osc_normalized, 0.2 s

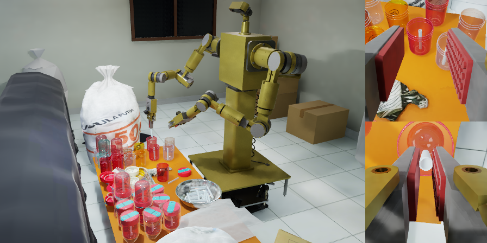R 477 -374 197, 5 1 -100, 14 -99 0, 9. L 429 -29 316, 18 -80 -57, -97 -22 0, 31. Camera 989 1675 997, -32 -88 -34, -94 34 0

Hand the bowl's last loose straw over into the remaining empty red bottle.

[-0.004, 0.001, -0.072, 0.000, 0.000, 0.000, 0.79, 0.000, 0.000, 0.000, 0.000, 0.000, 0.000, 0.22]
